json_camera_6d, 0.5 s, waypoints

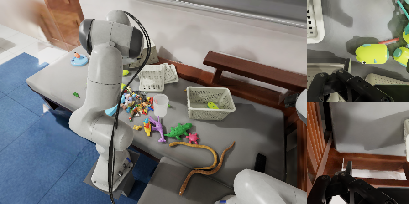R 552 27 602, 19 23 95, -92 -29 26, 88. L -227 -259 1211, -9 45 89, -94 26 -22, 88. Camera 859, 0 -63 -77
{"right": {"position": [0.552, 0.027, 0.602], "rotation": [-0.334, 0.929, -0.161, -0.923, -0.288, 0.257], "gripper": 0.088}, "left": {"position": [-0.227, -0.259, 1.211], "rotation": [0.332, 0.855, -0.400, -0.939, 0.260, -0.224], "gripper": 0.088}}

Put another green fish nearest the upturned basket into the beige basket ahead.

{"right": {"position": [0.553, 0.027, 0.602], "rotation": [-0.334, 0.929, -0.161, -0.923, -0.287, 0.257], "gripper": 0.088}, "left": {"position": [-0.228, -0.267, 1.219], "rotation": [0.336, 0.854, -0.397, -0.939, 0.269, -0.216], "gripper": 0.088}}
